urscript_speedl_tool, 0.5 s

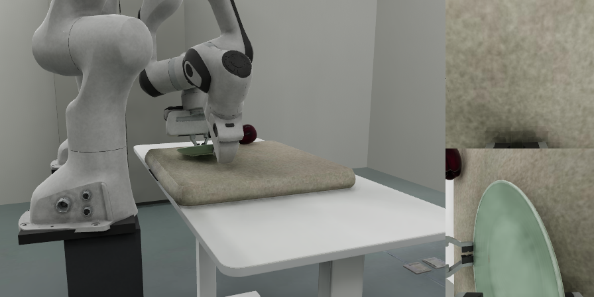R -26 195 1096, -20 73 65, 22 68 -70, 46. L -69 232 1242, 11 95 -29, 95 -1 31, 8. Camera 302, 0 19 98, 100 1 0

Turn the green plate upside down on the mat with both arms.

speedl(in_tool([0.001, -0.007, -0.009, 0.00, 0.01, -0.01]), a=5) # right
rq_move(222) # right
speedl(in_tool([0.000, -0.001, 0.000, 0.00, 0.00, 0.00]), a=5) # left
rq_move(228) # left
